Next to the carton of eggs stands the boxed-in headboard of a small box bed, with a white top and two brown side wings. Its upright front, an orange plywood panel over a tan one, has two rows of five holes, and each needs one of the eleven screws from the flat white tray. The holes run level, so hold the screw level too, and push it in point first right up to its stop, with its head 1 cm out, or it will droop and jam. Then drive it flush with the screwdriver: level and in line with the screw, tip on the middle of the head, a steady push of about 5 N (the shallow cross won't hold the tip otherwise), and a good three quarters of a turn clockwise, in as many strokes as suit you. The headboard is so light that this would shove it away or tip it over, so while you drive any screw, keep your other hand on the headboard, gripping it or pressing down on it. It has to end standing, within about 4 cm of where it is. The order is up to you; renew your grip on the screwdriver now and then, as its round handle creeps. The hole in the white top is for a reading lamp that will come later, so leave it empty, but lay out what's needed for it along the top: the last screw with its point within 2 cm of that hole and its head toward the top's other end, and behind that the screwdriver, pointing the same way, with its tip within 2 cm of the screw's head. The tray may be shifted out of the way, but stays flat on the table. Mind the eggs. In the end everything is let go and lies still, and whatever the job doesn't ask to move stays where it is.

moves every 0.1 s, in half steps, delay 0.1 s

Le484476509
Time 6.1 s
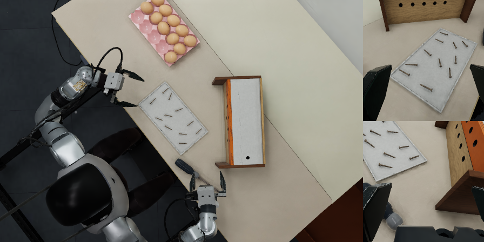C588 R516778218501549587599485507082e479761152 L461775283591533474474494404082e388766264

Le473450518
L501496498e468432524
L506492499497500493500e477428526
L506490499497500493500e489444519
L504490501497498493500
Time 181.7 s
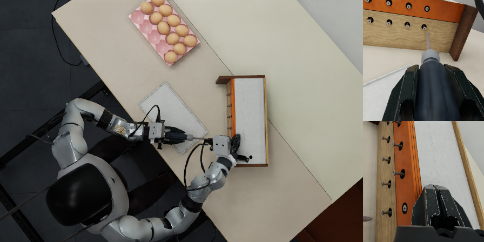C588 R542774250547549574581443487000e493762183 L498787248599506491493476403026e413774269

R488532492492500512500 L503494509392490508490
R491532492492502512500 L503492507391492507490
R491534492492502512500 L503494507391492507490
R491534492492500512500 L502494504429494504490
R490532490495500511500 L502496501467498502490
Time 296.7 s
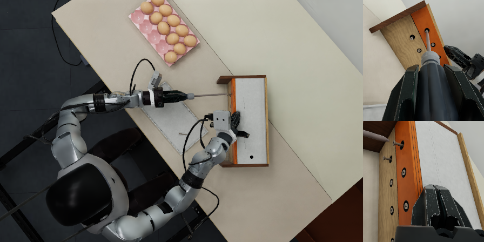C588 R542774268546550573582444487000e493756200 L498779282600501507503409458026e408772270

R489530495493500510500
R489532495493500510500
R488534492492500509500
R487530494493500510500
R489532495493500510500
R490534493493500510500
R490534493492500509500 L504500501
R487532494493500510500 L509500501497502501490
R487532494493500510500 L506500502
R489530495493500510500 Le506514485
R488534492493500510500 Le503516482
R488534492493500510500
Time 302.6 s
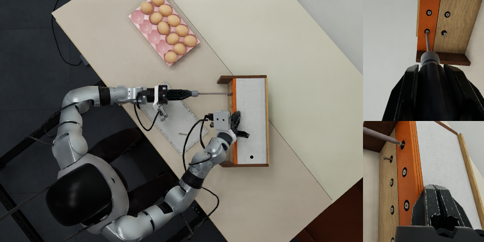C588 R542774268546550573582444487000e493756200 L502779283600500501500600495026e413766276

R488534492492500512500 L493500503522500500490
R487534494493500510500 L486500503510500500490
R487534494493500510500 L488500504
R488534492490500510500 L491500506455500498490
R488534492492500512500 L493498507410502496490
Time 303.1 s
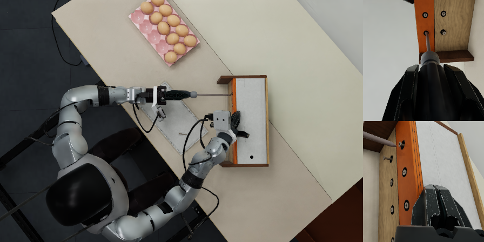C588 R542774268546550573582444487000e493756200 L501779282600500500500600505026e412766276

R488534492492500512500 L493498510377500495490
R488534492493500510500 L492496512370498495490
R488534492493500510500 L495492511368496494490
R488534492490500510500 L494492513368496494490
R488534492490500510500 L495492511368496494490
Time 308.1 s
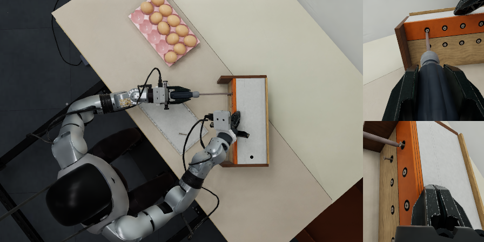C588 R542774268546550573582444487000e493756200 L502780283600499503503519402026e414774269

R487532494493500510500 L501492498586500499490
R490534493492500509500 L501492498582500498490
R490534493492500509500 L503492499579500499490
R488534492493500510500 L503492499576500499490
R487530494493500510500 L503492499574500498490
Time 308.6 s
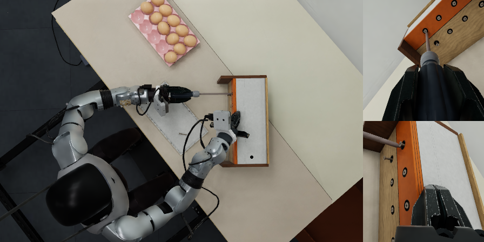C588 R542774268546550573582444487000e493756200 L503780283600499501501573432026e414771272

R489532495493500510500 L503492499572500498490
R490534493493500510500 L503492499569498499490
R490534493493500510500 L502492501562498499490
R487530494493500510500 L503492502554498499490
R487532494493500510500 L502492504543498498490
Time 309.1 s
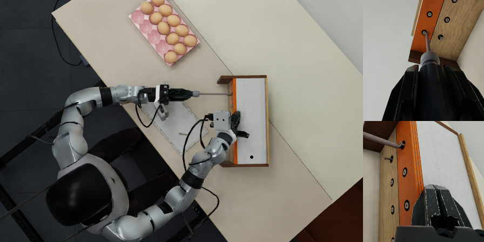C588 R542774268546550573582444487000e493756200 L503780283600501500499597476026e414768275

R487532494493500510500 L504492505536498498490
R490534493493500510500 L497492505521500498490
R490534493492500509500 L491492503509500497490
R490534493493500510500 L479502502491500499490
R487532494493500510500 L473510503481498499490
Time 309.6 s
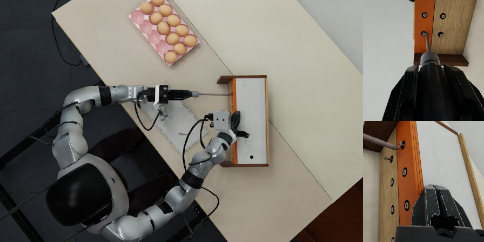C588 R542774268546550573582444487000e493756200 L502781282600502498498600495026e413767276

R487530494493500510500 L477508508478498500490
R489532495493500510500 L489506509480496498490
R488534492493500510500 L495508511481496499490
R487534494493500510500 L498512513483494500490
R489532495493500510500 L499510509486496500490
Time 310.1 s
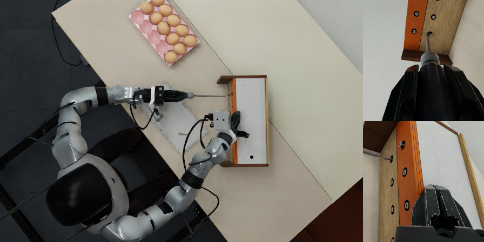C588 R542774268546550573582444487000e493756200 L498784282600504498495598481026e411768275

R490534493490500510500 L500512507486496500490
R488534492493500510500 L500508507450496499490
R487532494493500510500 L500502507413494498490
R489530495493500510500 L498494510391492495490
R490534493492500509500 L498490513385490494490
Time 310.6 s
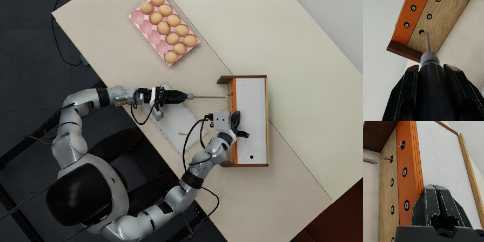C588 R542774268546550573582444487000e493756200 L498788281600506499494585448026e411770273

R488534492493500510500 L498488513385490494490
R487530494493500510500 L500488514385488494490
R487532494493500510500 L499490512385490494490
R490534493492500509500 L500492507384492495490
R490534493493500510500 L500494507384492495490
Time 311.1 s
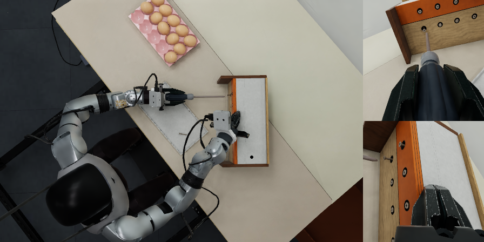C588 R542774268546550573582444487000e493756200 L498787282600504502501515401026e411773269

R488534492492500512500 L501494506384492495490
R487532494493500510500 L502494504384492495490
R487532494493500510500 L502494504384494495490
R489532495493500510500 L502494504384494495490
R488534492493500510500 L501496503384494495490
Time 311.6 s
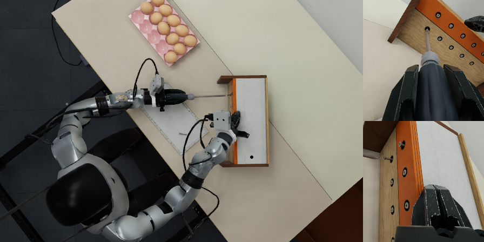C588 R542774268546550573582444487000e493756200 L499787283600506505508434425026e410776266

R488534492492500509500 L499496502425496496490
R489532495493500510500 L499496502463498497490
R490534493492500512500 L498500503491498499490
R488534492492500512500
R487532494493500510500
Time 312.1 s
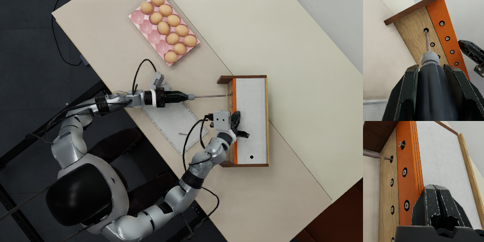C588 R542774268546550573582444487000e493756200 L499786282600506505508410458026e411777265

R487530494493500510500
R488534492492500509500
R488534492492500509500
R490534493493500510500
R490534493493500510500
R488534492492500512500
R487532494493500510500
R487532494493500510500
R490532493493500510500
R488534492492500509500
R488534492492500509500 L503500499
R488534492493500510500 L508502498
R490534493492500512500 L507502500
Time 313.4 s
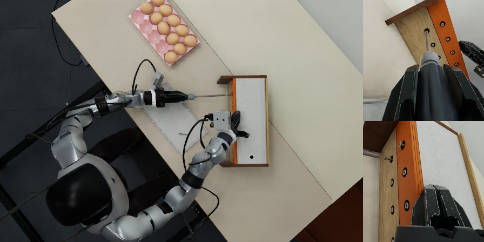C588 R542774268546550573582444487000e493756200 L499787283600506506508409459026e411777265

R490534493492500512500 L506500499
R488534492493500510500
R487530494493500510500 L504496498
R487530494493500510500 L504496498
R488534492492500509500 L504496498
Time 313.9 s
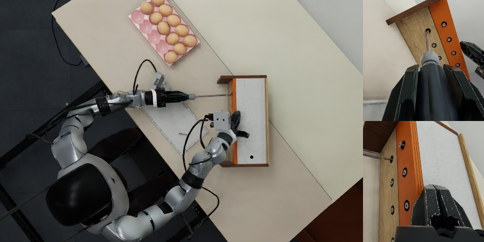C588 R542774268546550573582444487000e493756200 L499787283600506506508409459026e412777265

R488534492492500509500 L503498499e507508490
R488534492493500510500 L504498501e508508488
R490534493492500512500
R490534493492500512500 L499502504
R488534492493500510500
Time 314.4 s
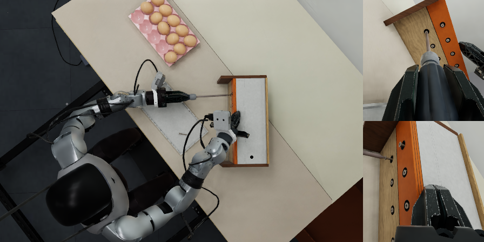C588 R542774268546550573582444487000e493756200 L500787283600505506507409459026e413778263

R487530494493500510500 L503500499
R487532494493500510500
R488534492490500510500
R488534492492500509500
R488534492493500510500
R490534493493500510500
R488534492492500512500
R488534492492500512500
R487532494493500510500
R488532492493500510500
R488534492492500509500
R488534492490500510500
R488534492492500512500
R488534492492500512500
R490534493493500510500 L501500498
R490534493493500510500 L503502499
R490532493493500510500 L504500498516500501490
R487532494493500510500 L504500498532500500490
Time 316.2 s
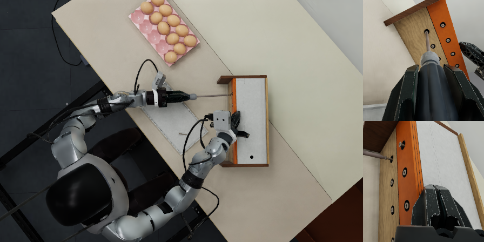C588 R542774268546550573582444487000e493756200 L500787283600505506507410458026e413778263

R489530495493500510500 L502498497555502502490
R489528495493500510500 L501498498571504503490
R490528493493500510500 L501498498588504503490
R490528493493500510500 L502498497597506504490
R489528495493500510500 L503500499603506503490
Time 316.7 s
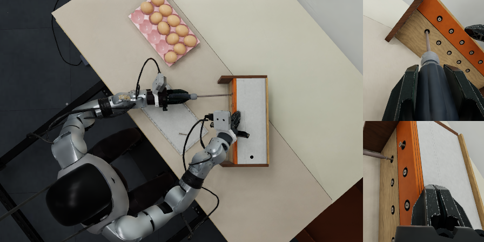C588 R542774268546550573582444487000e493756200 L501787283600504506507438422026e413777265

R489528495493500510500 L503500499604504504490
R489528495493500510500 L503500499605504502490
R489528495493500510500 L502498497605506502490
R490528493493500510500 L501498498600506503490
R489528495494498508500 L501498498595506503490
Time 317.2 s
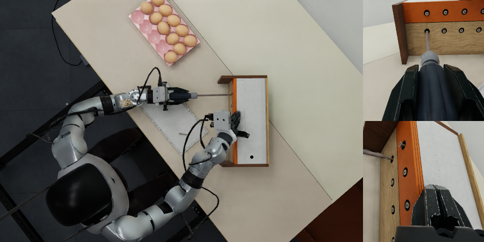C588 R542774268546550573582444487000e493756200 L501787283600503503503512401026e414775268

R489528495494498508500 L502498497591506502490
R489528495494498508500 L501500498589506501490
R489528495493500510500 L501500498585504500490
R489528495493500510500 L499498497582504501490
R489528495493500510500 L499498497578504503490
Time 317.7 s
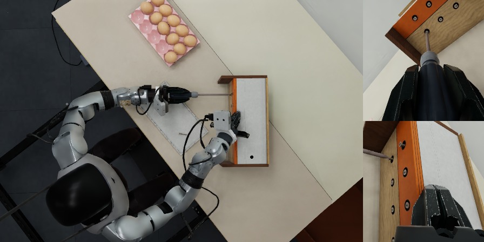C588 R542774268546550573582444487000e493756200 L502787283600503501498572430026e415772271

R489528495493500510500 L501498498577504502490
R489528495494500508500 L501500498574504502490
R489528495494500508500 L500498500572504501490
R490528493494498508500 L500498500564504503490
R490530493493500510500 L500498500558502501490
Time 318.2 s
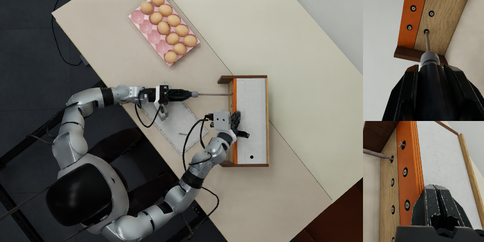C588 R542774268546550573582444487000e493756200 L502787283600505500495598479026e415769274

R489530495493500510500 L500498500543502501490
R490530493493500510500 L501498503536502501490
R490528493493500510500 L493498503522502500490
R490528493493500510500 L489498502510500500490
R489528495493500510500 L488498504
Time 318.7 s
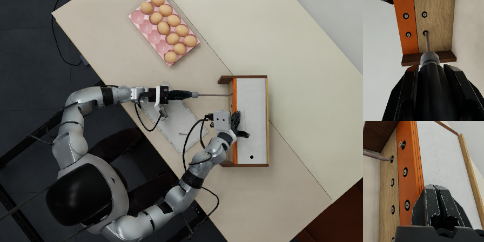C588 R542774268546550573582444487000e493756200 L502787282600506498494600507026e415768275

R489528495493500510500 L490498508455498498490
R489528495494500508500 L493496510410496496490
R489528495494498508500 L492496512377492495490
R490528493494498508500 L492494512368490494490
R489530495493500510500 L494490513368488494490
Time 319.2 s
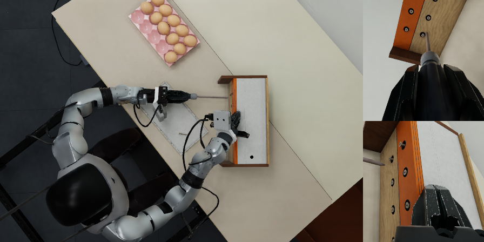C588 R542774268546550573582444487000e493756200 L501788282600505498494590458026e414770273

R489528495493500510500 L494488513368488494490
R490528493493500510500 L494490513368490494490
R489528495493500510500 L495492511368490494490
R489528495493500510500 L496492509368492494490
R489528495494500508500 L495494507369494497490
